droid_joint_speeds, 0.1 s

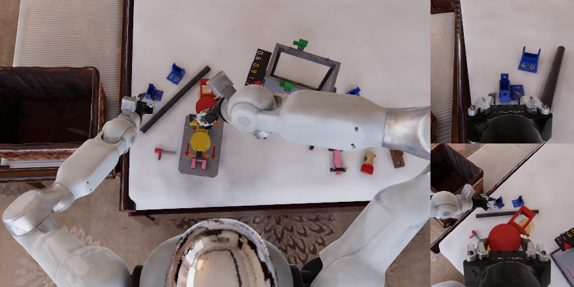R joints 60 57 -87 116 142 -34 37, 459 20 325, 37 32 -87, 67 -74 1, 64. L joints 27 -46 33 -75 -66 15 -15, 650 237 1, 74 -18 -65, -24 -97 0, 38. Camera 51 11 1278, 31 -1 -95, 0 -100 1

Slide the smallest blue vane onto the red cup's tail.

[0.00, 0.00, 0.00, 0.00, 0.00, 0.00, 0.00, 0.78, 0.00, 0.00, 0.00, 0.00, 0.00, 0.00, 0.00, 1.00]
